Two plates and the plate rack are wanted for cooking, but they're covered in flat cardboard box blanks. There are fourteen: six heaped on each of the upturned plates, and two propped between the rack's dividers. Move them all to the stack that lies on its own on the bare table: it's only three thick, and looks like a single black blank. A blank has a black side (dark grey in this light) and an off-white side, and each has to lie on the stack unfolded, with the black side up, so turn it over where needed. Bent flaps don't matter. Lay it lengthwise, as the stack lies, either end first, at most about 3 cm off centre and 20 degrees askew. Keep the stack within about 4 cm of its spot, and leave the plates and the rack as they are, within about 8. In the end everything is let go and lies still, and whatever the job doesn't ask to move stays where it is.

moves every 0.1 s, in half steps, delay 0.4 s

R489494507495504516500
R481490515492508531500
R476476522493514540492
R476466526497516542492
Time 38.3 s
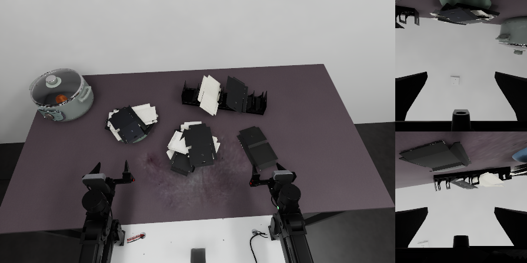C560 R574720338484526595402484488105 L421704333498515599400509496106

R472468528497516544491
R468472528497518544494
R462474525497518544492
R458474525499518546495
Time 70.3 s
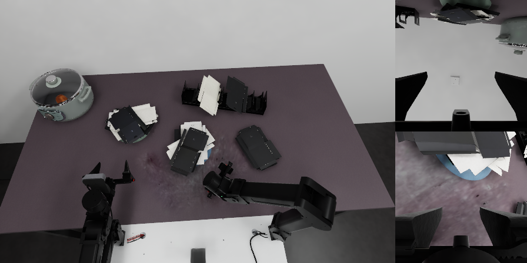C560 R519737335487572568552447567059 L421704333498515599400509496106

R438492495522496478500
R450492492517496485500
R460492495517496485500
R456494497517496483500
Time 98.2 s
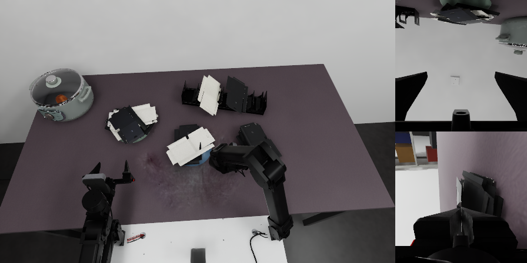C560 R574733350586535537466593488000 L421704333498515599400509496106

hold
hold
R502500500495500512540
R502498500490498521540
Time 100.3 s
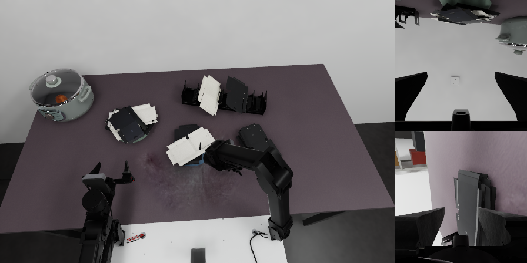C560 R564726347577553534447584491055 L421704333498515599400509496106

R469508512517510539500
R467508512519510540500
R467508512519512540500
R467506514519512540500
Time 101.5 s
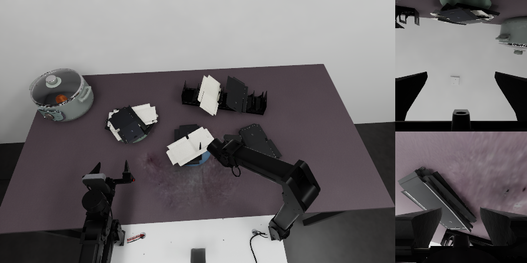C560 R549730350535583544407525527059 L421704333498515599400509496106

R462498519523510542500
R462496521523510542500
R460494521523512542500
R460492521523512542500
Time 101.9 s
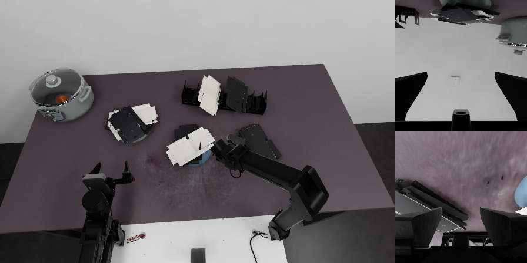C560 R544732351518584551406499535059 L421704333498515599400509496106

R460492521523510542500
R460492521523510542500
R460488519523510542500
R460488519525510542500
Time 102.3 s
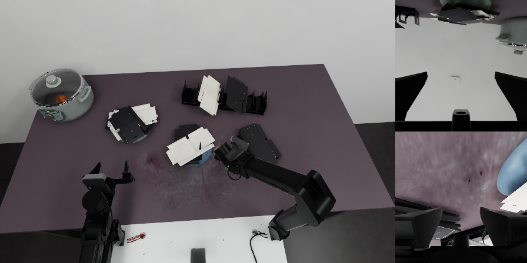C560 R539733353503581559413473541059 L421704333498515599400509496106

R460486521525510544500
R460484521525512544500
R460486521523512544500
R462486519523510542500
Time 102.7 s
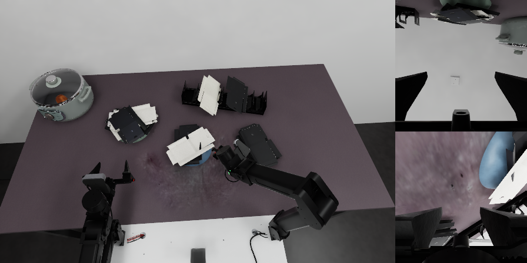C560 R533735355490573568426449543059 L421704333498515599400509496106

R467484518523510540500
R477480514518508527500
R481480513518508525500
R483484513516508525500
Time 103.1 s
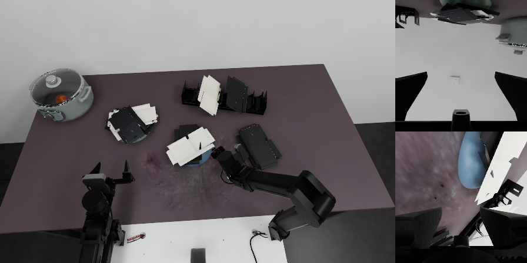C560 R527735357479561576444428541059 L421704333498515599400509496106

R481488511516508525500
R487482511515506519500
R487484509514506521500
R485486509516506525500
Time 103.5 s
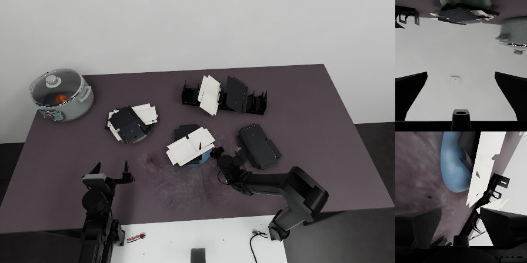C560 R523735358474551582459417538059 L421704333498515599400509496106

R485486507516508527500
R489482507513506519500
R496482506509502509500
R498486504506500502500
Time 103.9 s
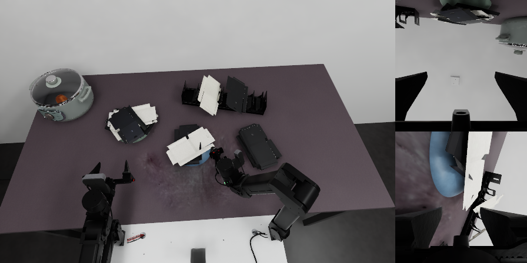C560 R521735359471543586471411534059 L421704333498515599400509496106

R498490502
R498490502
R500490504
R500490502
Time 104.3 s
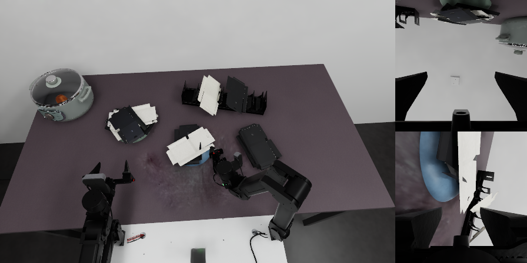C560 R519734359470537588478408532059 L421704333498515599400509496106

R498494502
hold
hold
hold
hold
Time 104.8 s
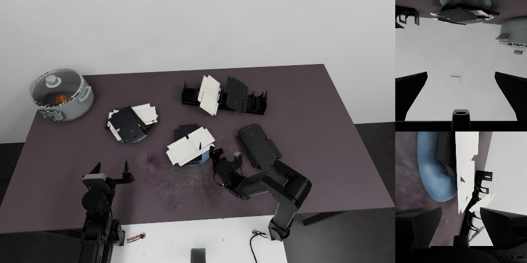C560 R519733360469536588478407530059 L421704333498515599400509496106

R493500517
R483500533
R479500543
R477504540
R486506523
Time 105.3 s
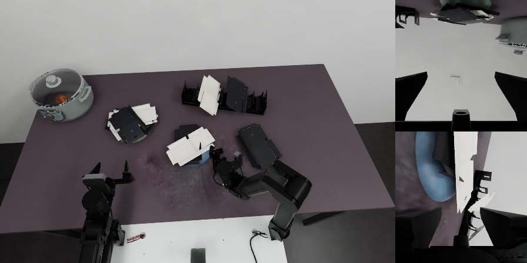C560 R519733361469535588478407530059 L421704333498515599400509496106

R493508508
R498506496500498500481
R500504494502498502481
R501500492504498502469
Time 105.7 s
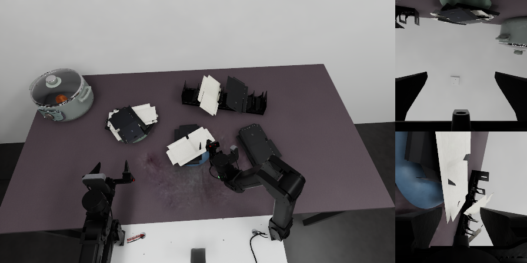C560 R515732368470535589479407529059 L421704333498515599400509496106

R501498492504500502478
R503498492504500502468
R503498492504500502479
R502500496504500502492
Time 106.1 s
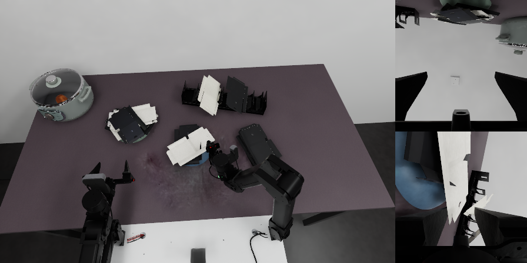C560 R516732367469533589480406528027 L421704333498515599400509496106

hold
R500486500
R500470500
R500460500
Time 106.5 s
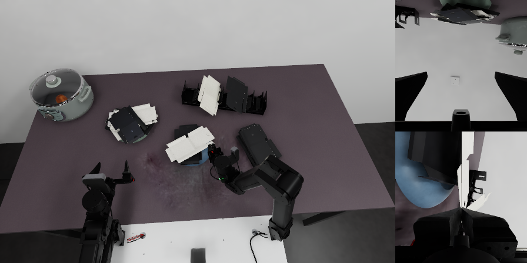C560 R516732366469531590481405526001 L421704333498515599400509496106

R498460498
R497434512499502490500
R496404528501504482500
R504388526503506480500
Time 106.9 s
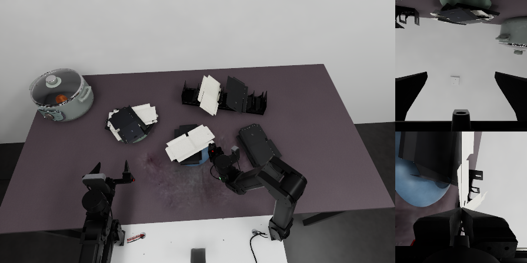C560 R516727367469529590482405525001 L421704333498515599400509496106

R513396515500506476500
R514442505497506482500
R508486501497502490500
R504512498496500496500
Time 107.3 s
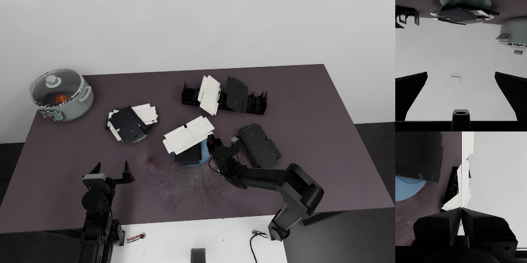C560 R515709370472528592477405522001 L421704333498515599400509496106

R500506498
R498504500
hold
hold
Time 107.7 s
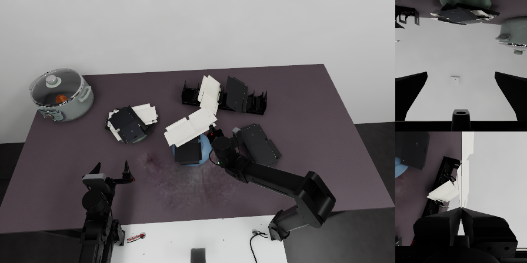C560 R517701371477531592470407523001 L421704333498515599400509496106

hold
hold
hold
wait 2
R503466508495498486500
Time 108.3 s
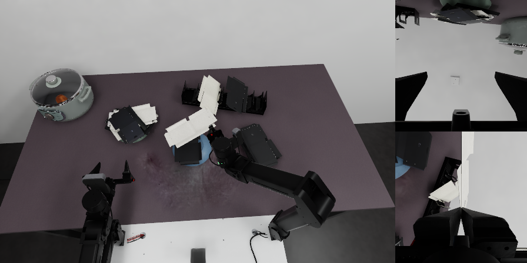C560 R517702371477531592470408523001 L421704333498515599400509496106

R509434517490496473500
R521420512487496463500
R530432502483494457500
R536456497480494452500
R538470497480494452500
R536488499479494454500
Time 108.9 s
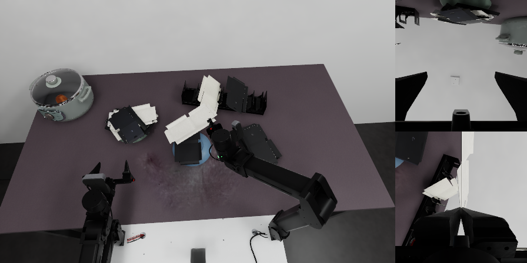C560 R517690374479536591460412526001 L421704333498515599400509496106

R534498503479492454500
R534502503481492454500
R534500503481492454500
R534502503484494453500
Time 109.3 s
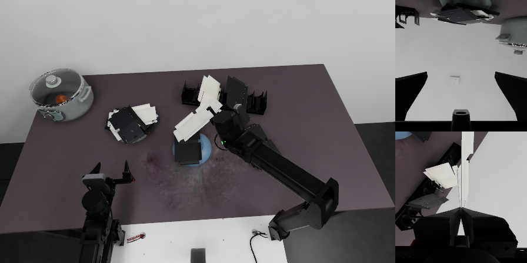C560 R523681375487550585438429533001 L421704333498515599400509496106

R538502503484494453500
R538504503484494453500
R540504505483496455500
R538504505483496455500
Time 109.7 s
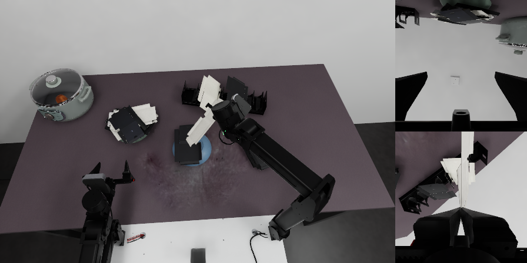C560 R528680376498562579420451536001 L421704333498515599400509496106

R540506505484496453500
R540506503484494453500
R540506503484494453500
R540506505483496455500
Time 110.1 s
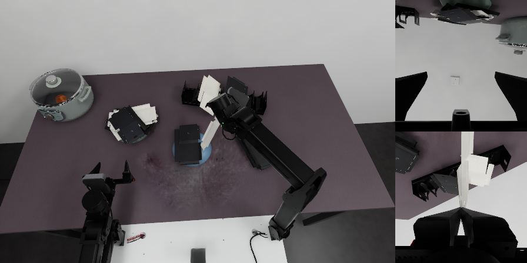C560 R533680378511568572409477535001 L421704333498515599400509496106

R540508505484496453500
R540510505484494453500
R540508505484494453500
R538508505483496455500
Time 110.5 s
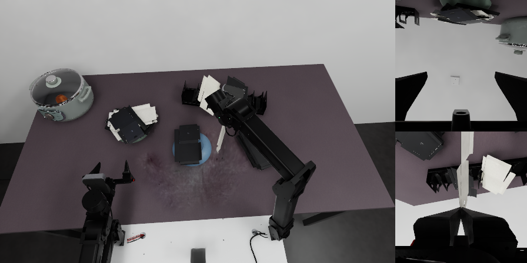C560 R539681379527570566405506532001 L421704333498515599400509496106

R538510505483496455500
R538512505484494453500
R538510507485494453500
R537510509485494455500
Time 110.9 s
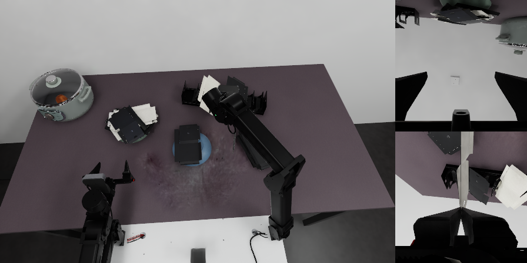C560 R545683381542567561409533526001 L421704333498515599400509496106

R537512509485494455500
R535516509484494453500
R533518509484494453500
R533524509484494453500
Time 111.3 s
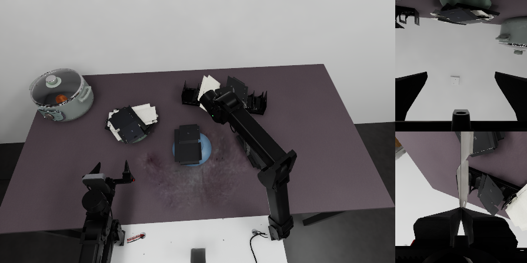C560 R550686383556560556420558517001 L421704333498515599400509496106

R533528511485494455500
R529544514487494455500
R525556516487494455500
R515536511492496469500
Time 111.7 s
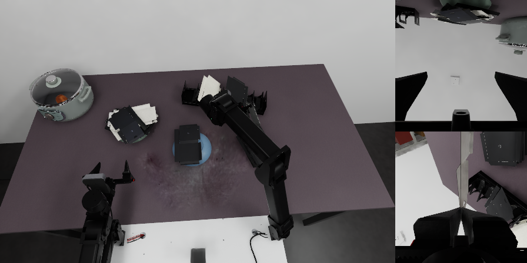C560 R556690384569550553439579506001 L421704333498515599400509496106

R514538507494496475500
R518548505496496476500
R520564505492498473500
R512564503496498478500
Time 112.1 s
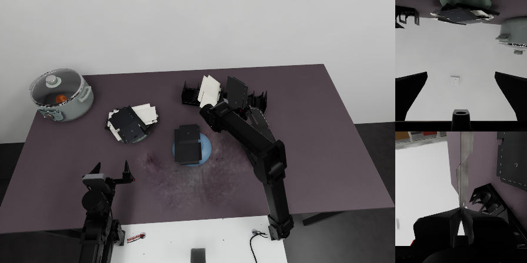C560 R560701386577537552459591496001 L421704333498515599400509496106

R502566496497498482500
R498550496499498488500
R492542495501500492500
R488534495504500494500
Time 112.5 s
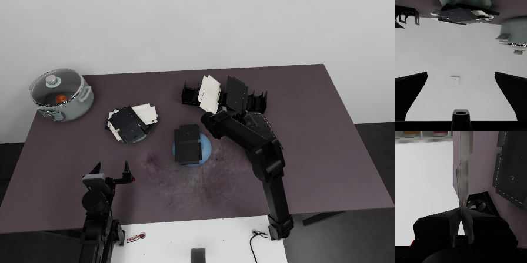C560 R563712387580529552471595491001 L421704333498515599400509496106

R490532493
R492522493
R496516496
R496514496
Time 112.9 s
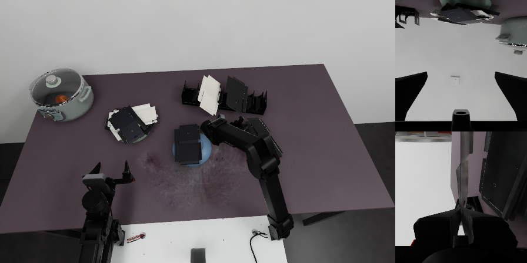C560 R562722386581527552475596489000 L421704333498515599400509496106

R496512496
R496512496
R496512496
R496514496
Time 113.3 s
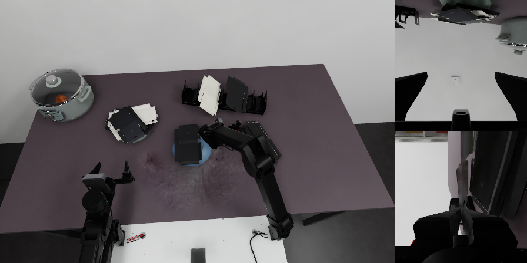C560 R561727385581527552475596490001 L421704333498515599400509496106

R496512496
R498508498
hold
hold
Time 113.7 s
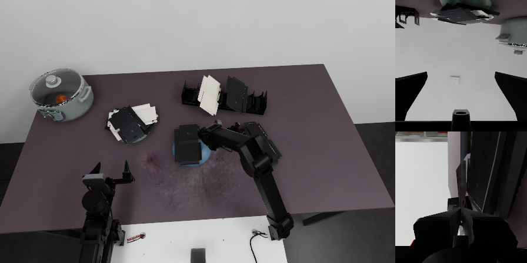C560 R560729385581525552476597490001 L421704333498515599400509496106

hold
R500500498493500514540
R502500496488500529540
R483494493488498529533
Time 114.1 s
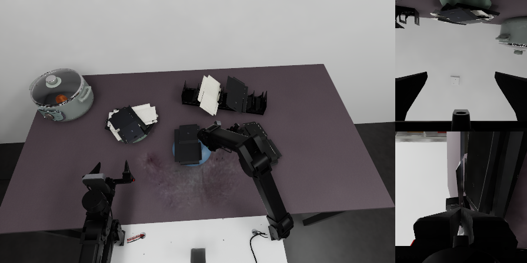C560 R559730385581525552476597490001 L421704333498515599400509496106

R469492492493498519513
R475500488493498508500
R477472484496500506500
R477444484496500506500
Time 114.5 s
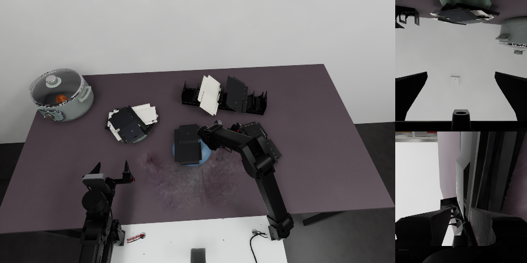C560 R559730384577538551463592487041 L421704333498515599400509496106

R487454487
R497478490
R502498494
hold
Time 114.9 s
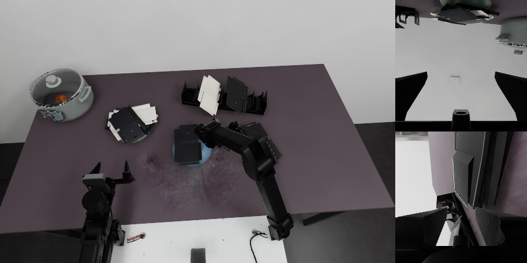C560 R553725383575543550459590484044 L421704333498515599400509496106

hold
hold
hold
hold
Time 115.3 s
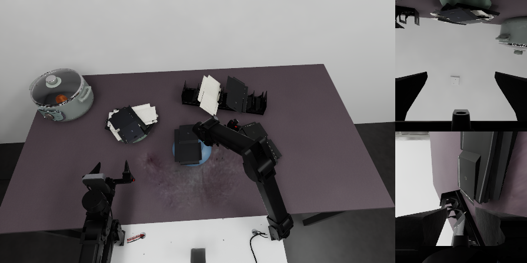C560 R552723381574544550459589483044 L421704333498515599400509496106

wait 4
R476494520506496504512
R453490541509492509512
R442490550511488511506
R438502548511486511505
R434506549511484511505
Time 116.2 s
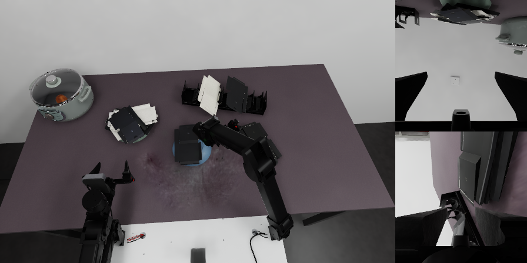C560 R550721383573545552457589484052 L421704333498515599400509496106

R436506549511484511500
R434508549513484511500
R432508551513486511500
R432510549513486511500
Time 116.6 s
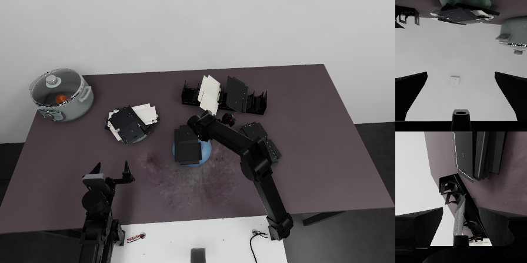C560 R541721391566545560452587488059 L421704333498515599400509496106

R432510547515484509500
R430510547517484509500
R433510543517486509500
R454508529512490507500
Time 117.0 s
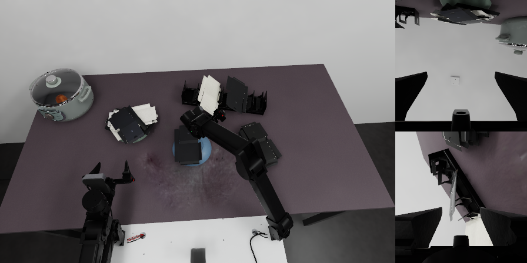C560 R530721400557545569446584490059 L421704333498515599400509496106

R462510523510492505500
R464512523510492505500
R464514521510492505500
R469512518508492505500
